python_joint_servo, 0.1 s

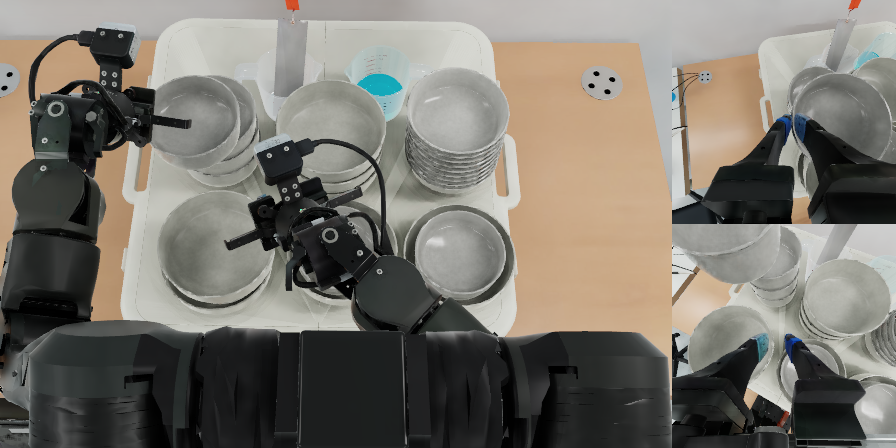R joints 17 0 -50 82 11 -23 -45, 321 85 153, 64 34 -69, 45 -89 -3, 19. L joints -28 -32 10 75 -36 -9 58, 418 247 201, 63 -12 -77, -17 -99 2, 4. Camera -95 11 981, 42 0 -91, 1 -100 1
right.servo_j([0.295, -0.008, -0.869, 1.430, 0.194, -0.398, -0.789])
right.gripper.move(0.019)
left.servo_j([-0.488, -0.561, 0.177, 1.308, -0.631, -0.158, 1.017])
left.gripper.move(0.004)

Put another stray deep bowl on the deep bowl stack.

right.servo_j([0.308, -0.010, -0.911, 1.320, 0.258, -0.364, -0.697])
right.gripper.move(0.020)
left.servo_j([-0.490, -0.563, 0.174, 1.307, -0.640, -0.167, 1.013])
left.gripper.move(0.000)
